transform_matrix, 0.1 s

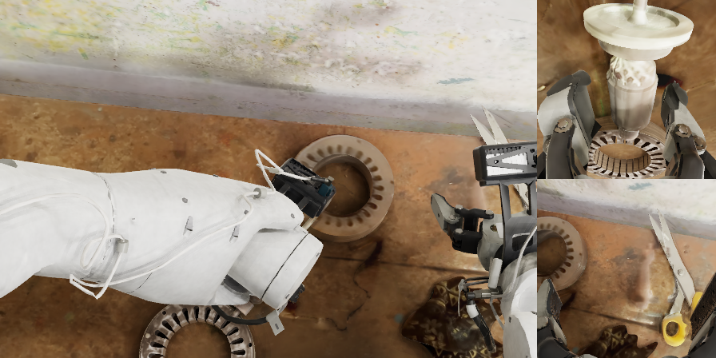R 450 -248 158, 79 12 -61, 16 -99 2, 120. L 364 -3 33, 10 -2 -99, -52 -85 -4, 57. Camera 177 -20 1003, 30 2 -95, 7 -100 0
right matrix: 0.596 0.162 0.787 0.450 0.112 -0.987 0.119 -0.248 0.795 0.017 -0.606 0.158; gripper: 0.120
left matrix: 0.849 -0.520 0.099 0.364 -0.521 -0.854 -0.015 -0.003 0.092 -0.039 -0.995 0.033; gripper: 0.057

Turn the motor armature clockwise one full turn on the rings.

left matrix: 0.845 -0.500 0.191 0.363 -0.526 -0.841 0.124 -0.003 0.099 -0.206 -0.974 0.033; gripper: 0.058
